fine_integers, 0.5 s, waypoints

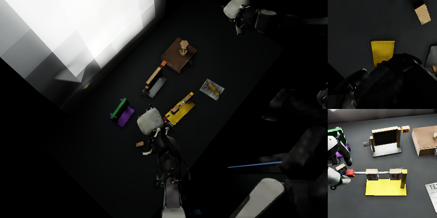R 412 -369 191, 10 19 -98, 88 -47 0, 54, tips -47 -112 68, -47 -32 74, -30 -74 2, -42 -74 -12, -52 -71 -29. L 384 157 125, -6 -56 -82, 99 -10 0, 40, tips 10 -101 79, 11 -36 80, 18 -73 14, 36 -72 6, 55 -70 -2. Camera 239 317 1011, 19 -21 -96, -76 -65 0
41233,-36905,19123,-25888,-15550,-2738,5379,-4704,-11180,6771,-4729,-3248,7361,-2988,-7436,219,-4162,-7365,-1154,-5215,-7132,-2939,38426,15674,12547,19822,17936,-6162,3975,979,-10140,7870,1057,-3638,8007,1841,-7300,1449,3637,-7230,561,5525,-7040,-184

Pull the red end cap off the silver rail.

41244,-36931,19141,-25898,-15563,-2732,5973,-4712,-11103,6766,-4734,-3288,7353,-2989,-7436,220,-4161,-7365,-1154,-5215,-7132,-2939,38405,15363,11378,19802,17975,-6198,3688,969,-10190,7880,1058,-3645,8005,1841,-7300,1448,3635,-7230,557,5525,-7040,-184
